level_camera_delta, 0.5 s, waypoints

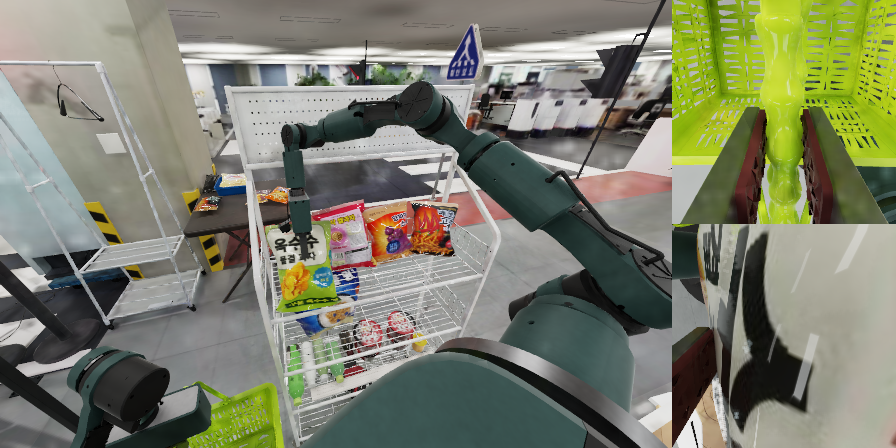R -90 363 483, 6 97 -24, -22 25 94, 52. L -307 583 152, 0 100 -1, 93 0 36, 13. Base. Head -39 31. Camera 1438, -1 51 86, 100 1 0

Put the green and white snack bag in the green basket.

R539502333494565501497 L500500500500500500487 B500500500 E500501
